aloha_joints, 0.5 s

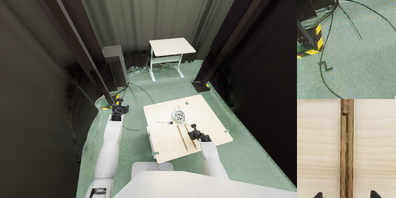R joints 14 -8 -12 77 17 -28 30, 421 -366 38, 49 12 -86, 25 -97 1, 41. L joints -7 8 1 -98 -1 39 0, 590 295 274, 79 10 -61, 0 -99 -15, 89. Torso joints -135. Base. Camera 159 59 999, 57 0 -82, 0 -100 1
[-0.118, 0.136, 0.019, -1.710, -0.019, 0.687, 0.000, 0.99, 0.247, -0.145, -0.215, 1.348, 0.300, -0.486, 0.525, 0.46, -0.135, 0.000, 0.000, 0.000]

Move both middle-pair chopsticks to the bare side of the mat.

[-0.118, 0.136, 0.019, -1.710, -0.019, 0.687, 0.000, 0.99, 0.265, -0.144, -0.222, 1.299, 0.284, -0.433, 0.517, 0.00, -0.135, 0.000, 0.000, 0.000]
